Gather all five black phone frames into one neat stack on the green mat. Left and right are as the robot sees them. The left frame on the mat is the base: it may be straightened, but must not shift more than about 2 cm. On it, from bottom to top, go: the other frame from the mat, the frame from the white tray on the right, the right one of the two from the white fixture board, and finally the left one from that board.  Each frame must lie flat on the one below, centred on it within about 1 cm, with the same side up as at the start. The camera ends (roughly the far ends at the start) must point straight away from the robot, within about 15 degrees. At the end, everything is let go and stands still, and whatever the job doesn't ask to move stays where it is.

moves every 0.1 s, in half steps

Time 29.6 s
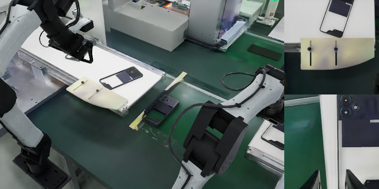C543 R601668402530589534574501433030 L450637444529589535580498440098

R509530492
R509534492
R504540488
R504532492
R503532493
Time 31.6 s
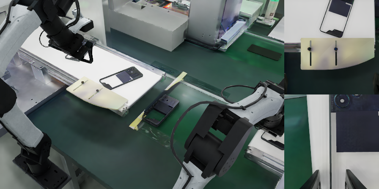C543 R603680400530589534574501433030 L450637444529589535580498440098

R495496496
R495498496
R497498495
R498498497
R498496497
hold
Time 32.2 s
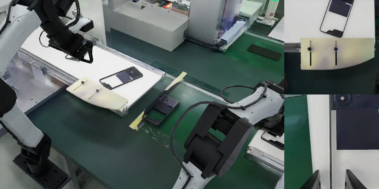C543 R603680400530589534574501433030 L450637444529589535580498440098

hold
hold
hold
R504498502
R504498502501500497470
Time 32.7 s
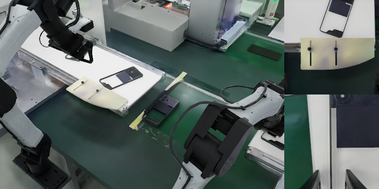C543 R603680400529590533574501433021 L450637444529589535580498440098

R502498503501500497470
R502498503501500497488
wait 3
R491474501
R483450500
R459444511
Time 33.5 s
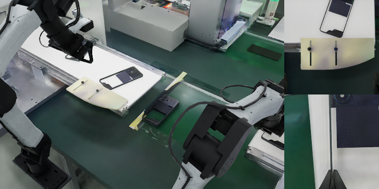C543 R601678399529590533574501433002 L450637444529589535580498440098

R441444523
R425458539
R417476542
R419496534
R423506529496508505499
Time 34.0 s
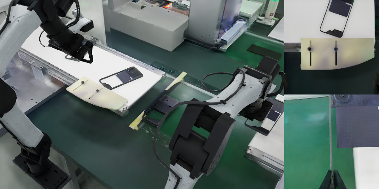C543 R587670407529589535576500435002 L450637444529589535580498440098

R427502531498508504499
R427498531498508501499
R424502530498506501499
R424508530498506501499
R427520528499506498499
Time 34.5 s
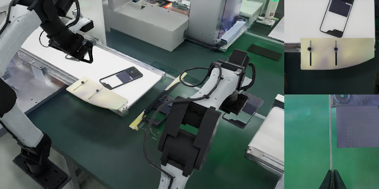C543 R572671413528589535577501436002 L450637444529589535580498440098

R433530526
R440540526501504497499
R447542532
R451546531505502497499
R450546534505502497499
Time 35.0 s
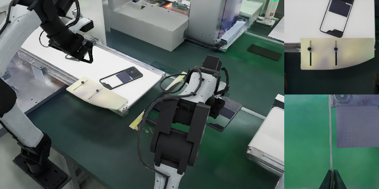C543 R556681417526591532578500437002 L450637444529589535580498440098

R450548534505500497499
R450548537507500495499
R450556537505500497499
R449562535
R450566537502502496499
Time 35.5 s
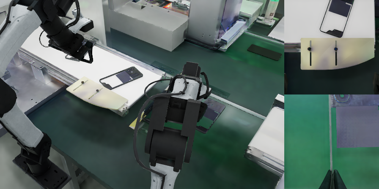C543 R544689422526589537580501440002 L450637444529589535580498440098

R452574533501502497499
R467568523
R482564517
R495560513498504497499
R495562511
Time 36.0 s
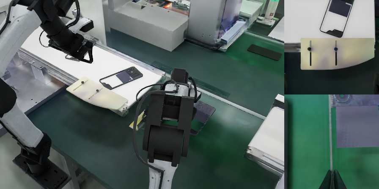C543 R539697426526589538581502441002 L450637444529589535580498440098

R493562507496502498499
R493554507
R496546505
R498544504
R498548501494502499499
